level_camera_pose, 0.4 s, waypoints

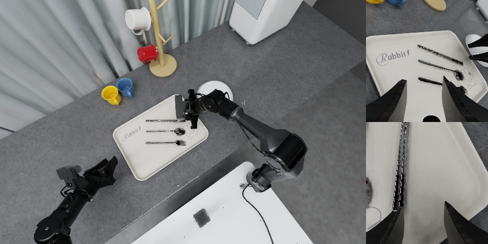R 4 697 312, -46 87 19, -7 -25 97, 38. L -255 590 76, 30 49 82, 86 -51 -2, 38. Camera 760, 0 93 36, 100 0 0
R501674328454587519493475597038 L436648269530549582586449498038

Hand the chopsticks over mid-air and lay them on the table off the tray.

R483680323453588501501500600038 L436648269530549582586450498038
